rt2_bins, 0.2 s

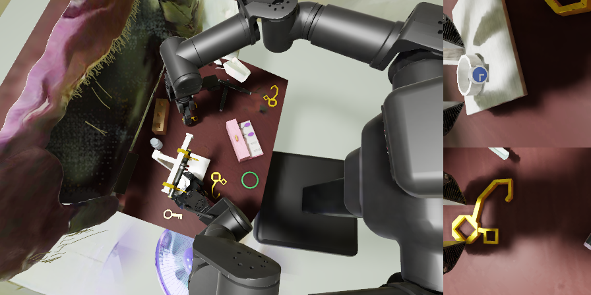R 549 -191 27, 12 7 -99, -53 85 -1, 43. L 518 66 35, 58 -32 -75, 50 87 1, 64. Camera 348 126 859, 4 -25 -97, -99 -17 0

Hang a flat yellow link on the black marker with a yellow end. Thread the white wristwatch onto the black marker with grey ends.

0 129 128 123 128 128 128 150 130 128 123 128 128 129 102
